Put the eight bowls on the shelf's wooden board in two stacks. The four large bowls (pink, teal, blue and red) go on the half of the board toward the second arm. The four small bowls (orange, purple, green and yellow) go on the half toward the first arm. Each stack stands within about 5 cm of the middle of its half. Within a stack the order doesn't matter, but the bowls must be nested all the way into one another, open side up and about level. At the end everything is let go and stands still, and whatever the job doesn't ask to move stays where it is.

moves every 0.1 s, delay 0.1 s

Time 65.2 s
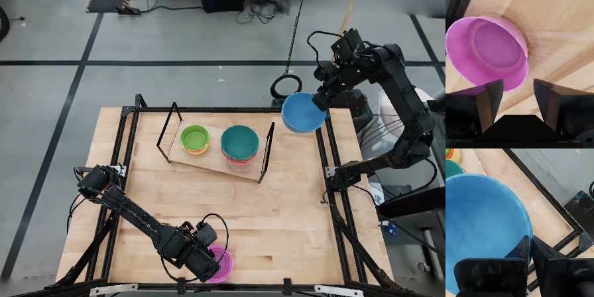C566 R582658366467593519565508575002 L485710247534594500438523575035

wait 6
R495501501
R481502504498500500498
R461505505496499500498
R443509502495500500498
R430513495494500499498
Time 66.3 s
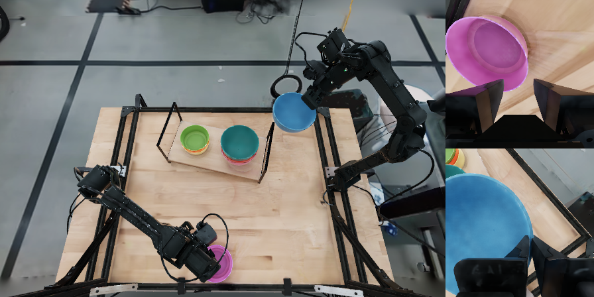C566 R568660367468594514564511576002 L485710247534594500438523575035

R423516486494500499498
R424519478495500498498
R431519472496500499498
R445517473497500499498
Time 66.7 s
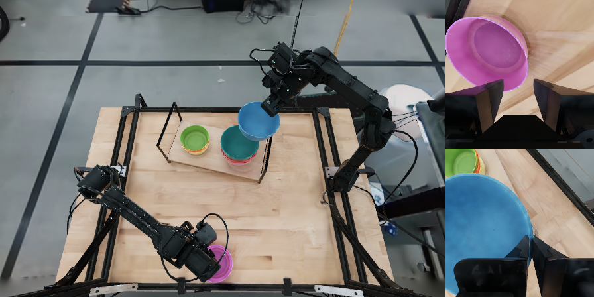C566 R538667360470595507565515575002 L485710247534594500438523575035

R467510481
R487504493
R497500499
hold
